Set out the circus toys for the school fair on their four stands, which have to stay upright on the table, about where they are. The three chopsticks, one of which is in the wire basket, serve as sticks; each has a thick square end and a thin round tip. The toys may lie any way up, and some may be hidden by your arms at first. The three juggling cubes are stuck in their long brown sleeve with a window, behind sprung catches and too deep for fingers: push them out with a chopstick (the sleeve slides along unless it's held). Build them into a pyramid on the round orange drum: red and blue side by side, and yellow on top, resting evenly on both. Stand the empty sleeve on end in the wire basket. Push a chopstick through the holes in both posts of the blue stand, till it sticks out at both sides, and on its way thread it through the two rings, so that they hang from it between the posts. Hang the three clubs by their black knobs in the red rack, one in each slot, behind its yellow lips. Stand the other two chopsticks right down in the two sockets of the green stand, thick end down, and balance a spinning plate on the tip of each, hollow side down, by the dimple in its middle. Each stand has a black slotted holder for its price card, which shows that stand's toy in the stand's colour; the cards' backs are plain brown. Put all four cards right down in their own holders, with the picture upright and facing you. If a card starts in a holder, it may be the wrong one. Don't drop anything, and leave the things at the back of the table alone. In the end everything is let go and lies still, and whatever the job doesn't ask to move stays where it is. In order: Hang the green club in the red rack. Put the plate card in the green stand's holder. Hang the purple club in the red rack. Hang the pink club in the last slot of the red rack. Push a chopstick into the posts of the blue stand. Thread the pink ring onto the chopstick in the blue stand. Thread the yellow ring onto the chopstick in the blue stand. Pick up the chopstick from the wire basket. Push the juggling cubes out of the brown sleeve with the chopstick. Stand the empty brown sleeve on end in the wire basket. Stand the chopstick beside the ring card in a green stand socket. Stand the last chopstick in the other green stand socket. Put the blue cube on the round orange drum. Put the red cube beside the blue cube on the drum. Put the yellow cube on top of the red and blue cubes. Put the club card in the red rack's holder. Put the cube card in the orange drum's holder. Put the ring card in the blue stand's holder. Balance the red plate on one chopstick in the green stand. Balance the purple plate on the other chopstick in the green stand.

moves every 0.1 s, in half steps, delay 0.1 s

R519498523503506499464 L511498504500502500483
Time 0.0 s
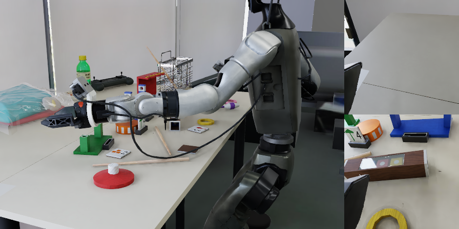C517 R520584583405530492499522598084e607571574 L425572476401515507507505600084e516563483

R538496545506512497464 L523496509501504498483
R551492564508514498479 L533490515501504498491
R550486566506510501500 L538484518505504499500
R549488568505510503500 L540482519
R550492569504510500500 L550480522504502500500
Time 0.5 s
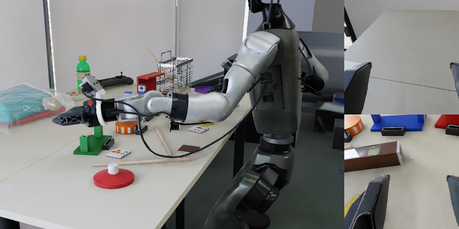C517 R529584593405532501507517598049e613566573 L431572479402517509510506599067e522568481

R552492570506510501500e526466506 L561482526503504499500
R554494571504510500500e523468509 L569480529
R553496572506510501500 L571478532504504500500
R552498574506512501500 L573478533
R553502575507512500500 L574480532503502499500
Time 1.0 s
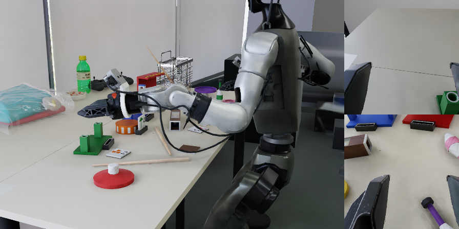C517 R540584607406533508513514598049e618561573 L445569485402517512514505599067e533574478

R539500553504508500500 L549488519
R536506553505512499500 L549492519503502499500
R539514560505514499500 L558498524
R547522571508518498500 L571498532502502497500
R536514553508514498500 L548496521
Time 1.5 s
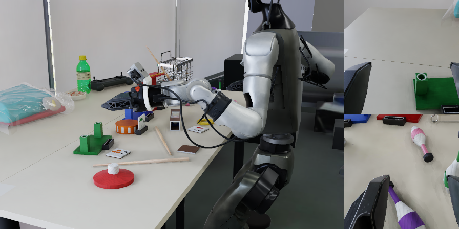C517 R548586618407532516520512597049e618561574 L458567492403517515516504599067e543577479

R522520538512518495500 L548500525
R512528528512522495500 L556506530500500496500
R507538527515526495500 L570510543501504494500
R508526518510518494500 L547508530
R507510511507508495500 L545512533
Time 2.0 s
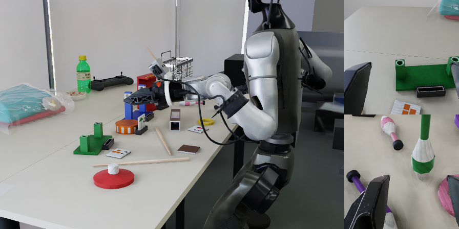C517 R551593624410533530534505594049e615564572 L470565499403517517518504598067e551579480

R507500508 L549520543500504496500
R507498508 L561522554501504494500e544472449
R507498508 L540510535e523468441
R507498508 L540508555507508500500
R505498507 L540518558510504499500
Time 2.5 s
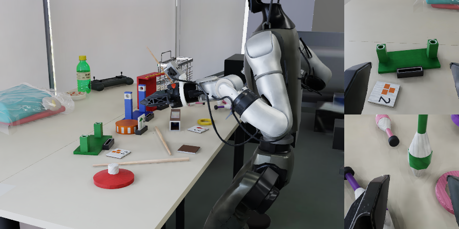C517 R551594625411533532535503594049e615565571 L479569508404521519520505598067e557576475

R506498506 L547524567503506499500
R502498504 L534514545
L522520545503504499500
L516534551
L518550561500504496500
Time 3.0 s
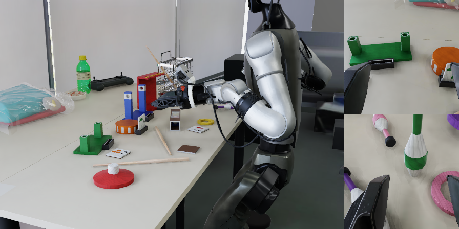C517 R552593626412533533536502593049e615565572 L485573520405520524524502597067e559577477

L514540540e496506511
L505542540499504495500e489508515
L497548545
L498554547500502493500
L498548538
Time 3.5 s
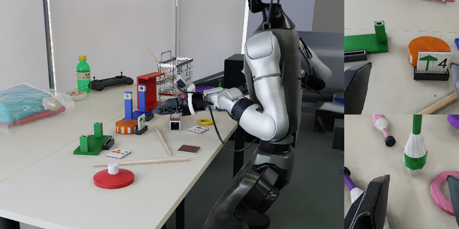C517 R552593626412533533536502593049e615565572 L486582531406521527528501596067e556580482

L499542530499504495500
L498534524
L498528520500504496500
L499524518
L501522514500502496500
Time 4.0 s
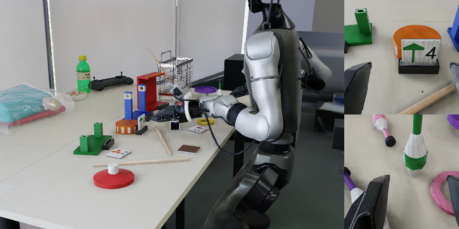C517 R552593626412533533536502593049e615565572 L484588537407523529530501595067e554581486

L501520514
L499518513501502498500
L499516513501504498500
L500514512
L502510508
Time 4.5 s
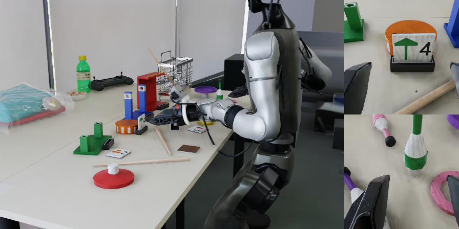C517 R552593626412533533536502593049e615565572 L483591540408524531532501595067e553582488

L504508505
L505506503
L505504503
L504504500
L504504500
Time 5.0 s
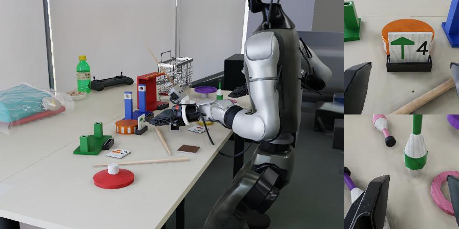C517 R552593626412533533536502593049e615565572 L483592540408524531532500595067e553582488

L503502499
hold
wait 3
R483506509499494502500 L482504508
R469512514500490500500 L467508513
R469514514498490499500 L463512511
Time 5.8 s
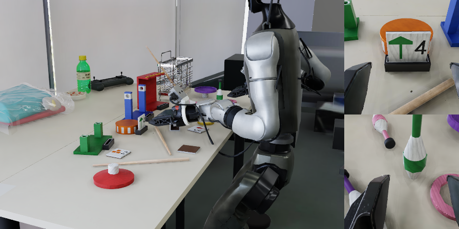C517 R550593627411533532534502594049e614566573 L482592541408524532533500594067e552582489

R474518508497494498500 L471512506
R476518505 L474510505
R477516503 L476506505
R482512503 L479504504
R482510503 L484502504
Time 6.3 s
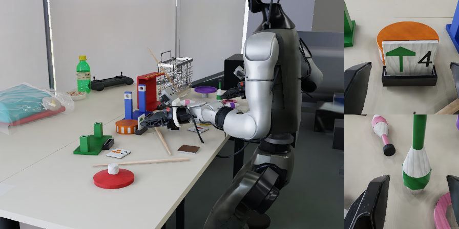C517 R544596629410533528531502595049e610568578 L476594543408524531533501595067e547583492

R482510503 L484502504
R482510503 L484502504
R484510504 L484502504
R490506501 L487500502
R494504499 L492498502
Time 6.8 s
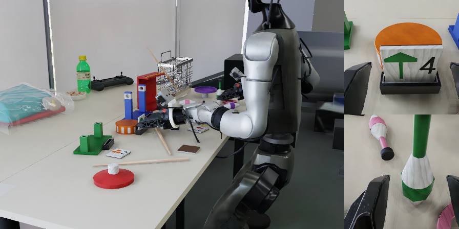C517 R541597630410533528531503595049e608570580 L474595544408525531533501595067e546583494

R496502500 L495496501
R494502499 L495496501
R495502497 L495496501
R497502498 L496496500
L496496500
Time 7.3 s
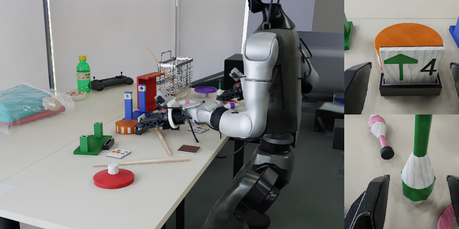C517 R541598630410534528531502595049e608570580 L473595544408525531532501595067e545583494

hold
R498500499502500501467 L497498501501500503470
R498500499502500501467 L500500500499500502470
R498498499502500501482 L500500500500500500484
R500500500500500500492 L502500501500502500493
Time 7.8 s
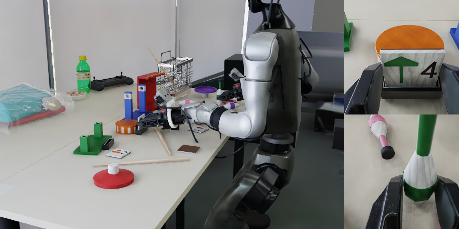C517 R541598630410534528531502595025e607570580 L473595544408524531532500595045e545582494

R500498500500500500492 L502500501500502500493
R500498500499500502492 L502498501500500500493
hold
hold
hold
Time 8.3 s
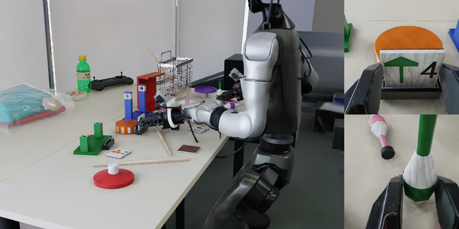C517 R541598630410534528531502595025e608570580 L473595544408524531532500595045e545582494

hold
R500480500 L500494500
R500460500 L498486499
R480442495500504500490 L498480499
R460436493500510500490 L497478501
R460452489497508501490 L497482501
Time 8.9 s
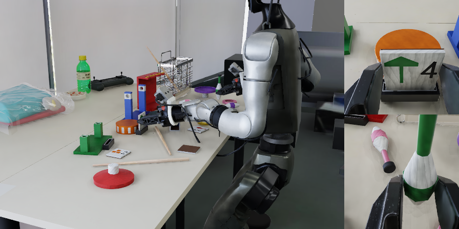C517 R539591630411533530532501595025e608569581 L473593545408524532533500595045e545582494

R448470486497508501490 L497484498
R436484483498508499490 L498484496
R424490476498506499490 L498482496
R425502475498506496490 L498482496
R424508476498506496490 L496480495
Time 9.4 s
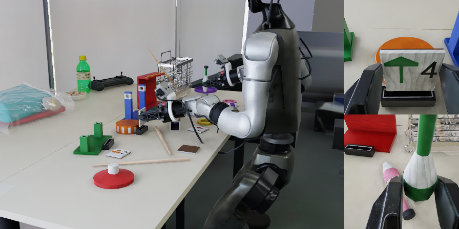C517 R525584627412532536539502592025e601572584 L473590545408524532533500594045e544582494

R423514474498506496490 L496480495499498502490
R425518475499506495490 L496482495
R425522477500508493490 L495482493497496501490
R424522479500506493490 L493482492
R423520478501506494490 L493482489497496501490
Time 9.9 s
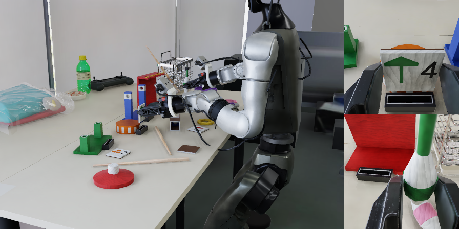C517 R507585623415532540544504590025e586577587 L473586544408524531532501595045e543582494

R421518477501506494490 L492482486
R420516474502508497490 L489482482499494502490
R422512475502510497490 L486480476496494502490
R419506476504512498490 L481478468496494502490
R447500483504508498490 L476478461495494501490
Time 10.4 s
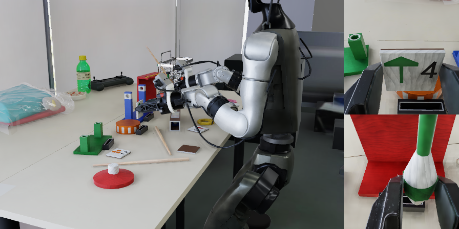C517 R490588618419535546551504586025e570579584 L471583541407524528529504596045e542582493

R474498489 L475482455497492501490
R490494494 L468486444495492501490
R487490490504496500490 L461488431495490501490
R488486488503496502490 L465492433495490501490
R488486488505496503490 L462498434496490500490
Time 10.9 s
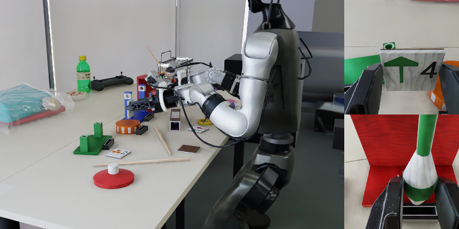C517 R486590618421536550554503584025e564578583 L465580530406525522524508597045e539580489

R491490492 L458508429495488501490
R494492494 L454514427493488500490
R497494498 L465508445496490502490
L471516458496490502490
L474522469496492502490
